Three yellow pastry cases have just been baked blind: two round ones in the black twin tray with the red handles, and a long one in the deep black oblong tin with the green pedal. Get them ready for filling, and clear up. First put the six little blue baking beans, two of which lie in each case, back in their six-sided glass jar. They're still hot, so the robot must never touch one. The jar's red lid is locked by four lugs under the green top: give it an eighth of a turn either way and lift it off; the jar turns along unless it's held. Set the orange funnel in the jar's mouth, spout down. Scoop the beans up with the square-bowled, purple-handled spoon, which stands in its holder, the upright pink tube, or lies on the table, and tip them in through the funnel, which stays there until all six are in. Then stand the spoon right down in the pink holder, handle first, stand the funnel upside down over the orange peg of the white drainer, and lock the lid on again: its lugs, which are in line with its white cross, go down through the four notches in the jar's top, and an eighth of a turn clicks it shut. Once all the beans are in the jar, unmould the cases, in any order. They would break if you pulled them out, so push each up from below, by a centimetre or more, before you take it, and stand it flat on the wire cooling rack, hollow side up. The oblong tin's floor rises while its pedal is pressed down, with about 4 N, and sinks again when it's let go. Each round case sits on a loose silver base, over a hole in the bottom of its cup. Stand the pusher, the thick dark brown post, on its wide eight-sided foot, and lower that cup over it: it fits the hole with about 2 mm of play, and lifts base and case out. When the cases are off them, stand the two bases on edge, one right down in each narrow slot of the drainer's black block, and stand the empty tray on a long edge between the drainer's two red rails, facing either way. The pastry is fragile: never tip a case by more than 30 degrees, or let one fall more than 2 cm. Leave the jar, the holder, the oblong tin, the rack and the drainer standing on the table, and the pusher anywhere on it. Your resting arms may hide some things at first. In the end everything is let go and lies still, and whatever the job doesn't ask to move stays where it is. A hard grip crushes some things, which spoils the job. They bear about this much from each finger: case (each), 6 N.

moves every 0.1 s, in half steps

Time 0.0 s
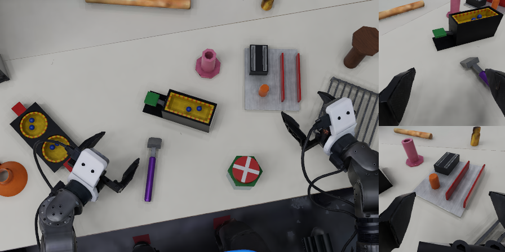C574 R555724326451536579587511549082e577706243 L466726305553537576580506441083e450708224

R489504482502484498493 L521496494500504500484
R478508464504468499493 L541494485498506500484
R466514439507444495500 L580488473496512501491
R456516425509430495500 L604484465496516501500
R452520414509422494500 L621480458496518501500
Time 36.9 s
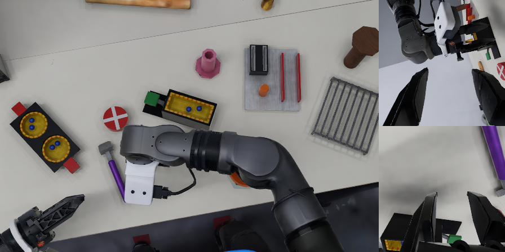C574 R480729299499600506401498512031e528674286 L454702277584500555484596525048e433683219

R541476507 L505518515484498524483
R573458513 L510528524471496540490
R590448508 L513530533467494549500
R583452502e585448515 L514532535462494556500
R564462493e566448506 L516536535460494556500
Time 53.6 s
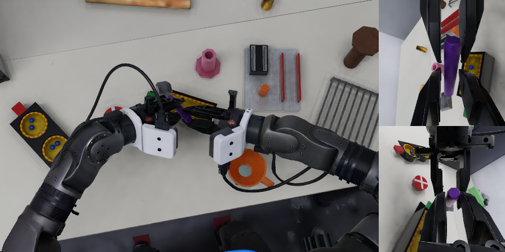C574 R497698313407524528503428570013e580677275 L497702318576546546497573432017e441685255

L500500500500500502480
L500500498500500500488
L500500498500500500488
L500500498500500500488
hold
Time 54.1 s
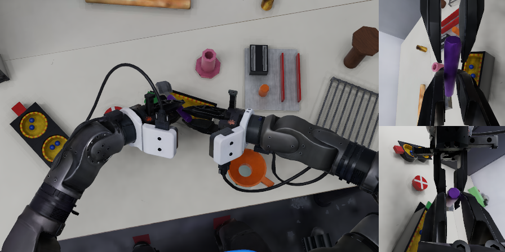C574 R497697313407524528503428570013e580677275 L497702318576546546497573432013e441685255

hold
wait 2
R500502500500500500522
R500502500500500500522
R500500500500500500517
hold
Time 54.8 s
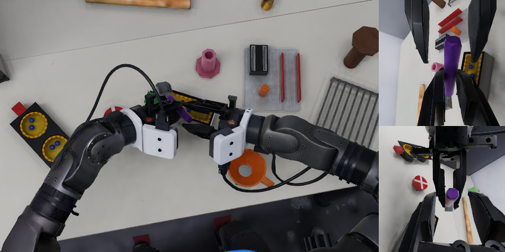C574 R497697313407524528503428570033e580677274 L497702318576546546497573432013e441685255

hold
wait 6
R521496494
R543488487
R560482480
R561476474
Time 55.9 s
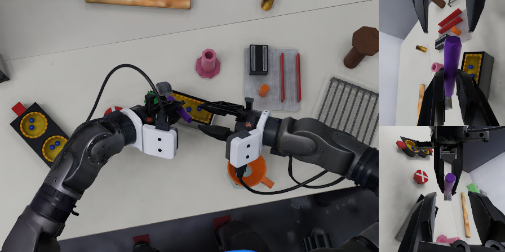C574 R506696311408525530502427569033e584673270 L497702318576546546497573432013e441685255

R538482480 L483492507495494495490
R514488488 L464484510489488492490
R497496493 L427482514479476482490
L400484513470468476490
L381496506465464469490
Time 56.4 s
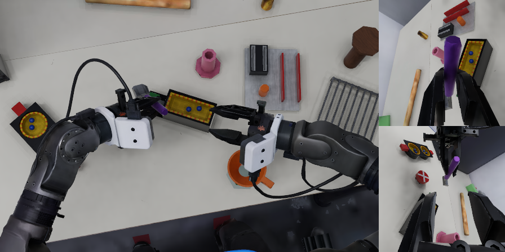C574 R509694309407524528502427569033e586671267 L484701319573546550513563423013e438683251

L378504499465462466490
L377512484468464464490
L378510477472466463490
L380510467476466461490
L383510461481466460490
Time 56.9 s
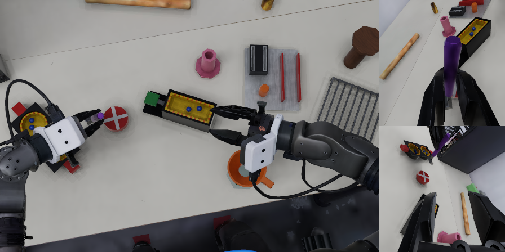C574 R509694309407524528503428569033e586671267 L458706314570540559548534419013e434683241

L388516454484468463490
L395520451488470465490
L416520457492476474490
L435516464495480481490
L465510480500490490490
